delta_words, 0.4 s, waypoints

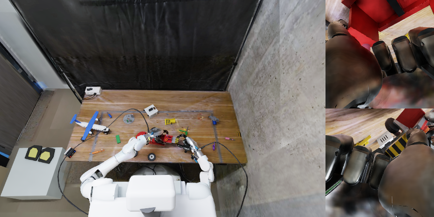R 140 1262 530, -87 44 23, -27 -1 -96, 41, tips -30 -136 240, -29 -190 242, -7 -144 142, 13 -146 138, 32 -150 128. L 44 1272 553, 50 85 -12, 24 0 97, 57, tips -39 136 234, -41 207 235, -12 152 144, 5 158 133, 24 162 123. Camera 1373, 2 83 55, 100 -2 0

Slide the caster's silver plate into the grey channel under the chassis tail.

R left 5 down 1 away 2 tipaway 0 close 41i500500500 L right 2 near 1 tipaway 0 close 43t500500500i500499500m500500500
